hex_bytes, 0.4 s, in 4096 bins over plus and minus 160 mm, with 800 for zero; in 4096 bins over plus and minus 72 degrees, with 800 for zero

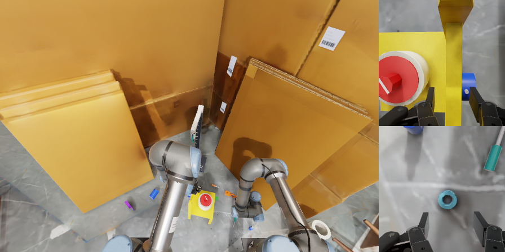R 507 1491 447, 0 100 0, -100 0 9, 56. L 47 1240 489, 2 99 -14, -98 5 21, 44. Camera 1576, 1 72 70, 100 -2 0

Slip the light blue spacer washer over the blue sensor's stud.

8097FC8698008018255CC8078087AE7FA8047FF7F0
